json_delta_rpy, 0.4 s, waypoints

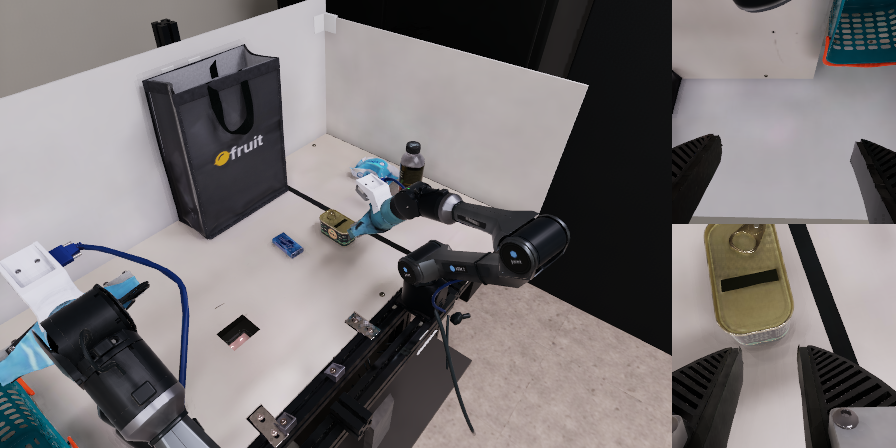R 193 -331 73, 62 -14 -77, -23 -97 0, 31. L 210 289 320, 76 -3 -65, 2 100 -1, 96. Camera -284 332 804, 49 -57 -66, -76 -65 0

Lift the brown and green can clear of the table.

{"right": {"position": {"x": 5.1, "y": 3.4, "z": -31.9}, "rotation": {"roll": 0.0, "pitch": -0.3, "yaw": 1.3}, "grip": 0.31}, "left": {"position": {"x": 0.0, "y": 0.0, "z": 0.1}}}
